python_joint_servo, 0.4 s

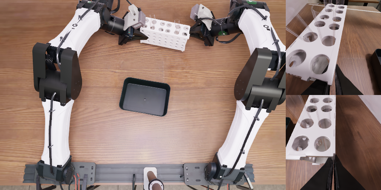R joints -8 136 112 -60 -53 -80, 493 -173 119, 18 79 -59, 97 -23 -1, 3. L joints -12 143 120 -48 60 67, 482 -13 113, -4 -88 -47, -100 3 5, 9. Camera 60 -4 785, 28 -1 -96, 1 -100 1
right.servo_j([-0.138, 2.367, 1.963, -1.041, -0.932, -1.393])
right.gripper.move(0.003)
left.servo_j([-0.217, 2.491, 2.087, -0.845, 1.050, 1.167])
left.gripper.move(0.009)

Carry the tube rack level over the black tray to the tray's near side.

right.servo_j([-0.121, 2.281, 1.874, -1.031, -0.946, -1.387])
right.gripper.move(0.000)
left.servo_j([-0.202, 2.392, 1.990, -0.807, 1.029, 1.141])
left.gripper.move(0.000)
